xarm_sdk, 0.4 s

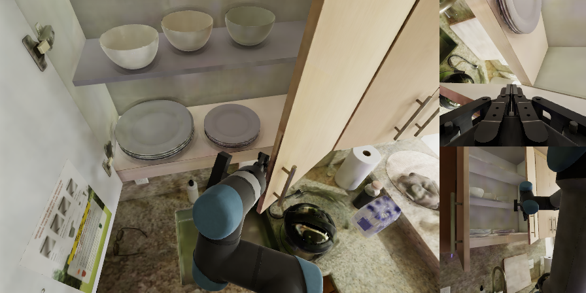R 472 -195 935, 57 -58 -58, 40 -41 82, 1. Camera 147 5 1455, 63 -16 -76, -24 -97 0
arm.set_servo_cartesian([471.7, -195.2, 935.4, 125.1, -0.2, 44.4])
arm.set_gripper_position(10)

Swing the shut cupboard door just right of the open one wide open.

arm.set_servo_cartesian([446.3, -207.7, 934.9, 125.1, -0.2, 45.6])
arm.set_gripper_position(4)
